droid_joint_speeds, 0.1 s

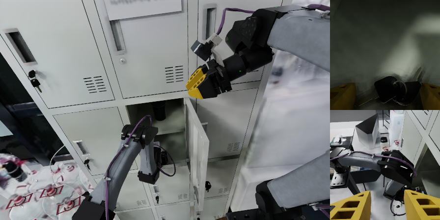R joints 5 74 84 -79 -64 -68, 216 -63 547, 8 91 -41, 100 -8 2, 30. L joints -23 171 66 78 -15 -11, 465 81 14, 90 -10 -43, -8 -100 6, 63. Camera -140 22 727, 83 -2 -56, -9 -99 -10

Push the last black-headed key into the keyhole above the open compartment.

[0.00, 0.00, 0.00, 0.00, 0.00, 0.00, 0.68, 0.00, 0.02, -0.05, 0.08, 0.05, 0.06, 0.42]
